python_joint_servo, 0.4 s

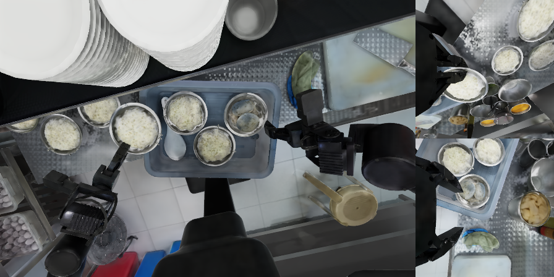R joints -34 -99 66 -142 -119 29 -47, 230 -305 189, 19 2 -98, 9 -100 -1, 99. L joints 54 51 16 -148 119 5 54, 266 236 200, 45 -23 -86, 60 -63 49, 11. Camera 364 -81 805, -23 6 -97, -25 -97 0
right.servo_j([-0.587, -1.720, 1.152, -2.485, -2.070, 0.507, -0.813])
right.gripper.move(0.099)
left.servo_j([0.937, 0.892, 0.283, -2.588, 2.073, 0.087, 0.938])
left.gripper.move(0.011)

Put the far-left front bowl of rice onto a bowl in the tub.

right.gripper.move(0.098)
left.servo_j([0.440, 0.829, -0.278, -2.539, 1.907, 0.119, 1.131])
left.gripper.move(0.000)
